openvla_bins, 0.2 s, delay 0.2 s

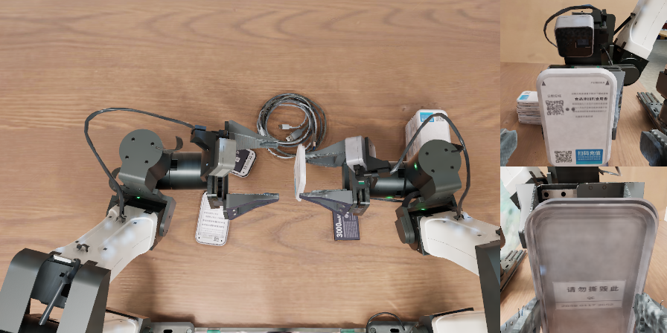R 88 16 725, -100 -3 4, 4 -93 36, 59. L 28 5 697, 100 0 -1, 0 94 -35, 75. Camera 890, -2 -33 -95

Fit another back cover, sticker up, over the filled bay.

128 128 128 128 128 127 128 128 128 128 128 128 128 200
